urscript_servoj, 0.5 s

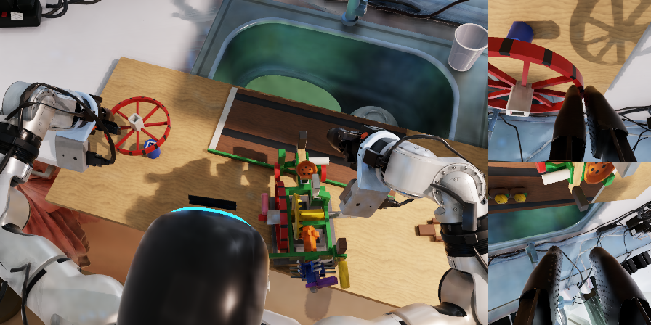R joints -51 -66 13 -6 -34 -58 57, 327 -125 195, 61 42 -67, -21 90 38, 27. L joints -75 76 -56 23 88 -69 -1, 360 261 101, 50 -10 -86, 13 99 -4, 4. Camera -90 -50 860, 47 8 -88, 16 -99 0
servoj([-0.8870, -1.1445, 0.2231, -0.1021, -0.5957, -1.0156, 0.9942]) # right
rq_move(168) # right
servoj([-1.3118, 1.3205, -0.9811, 0.4035, 1.5295, -1.2039, -0.0199]) # left
rq_move(242) # left

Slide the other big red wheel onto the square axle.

servoj([-1.4061, -0.6962, 0.6217, -0.0563, -0.7757, -1.1152, 1.2083]) # right
rq_move(142) # right
servoj([-1.5403, 1.1097, -1.0239, 0.3180, 1.1963, -1.2460, -0.2983]) # left
rq_move(255) # left
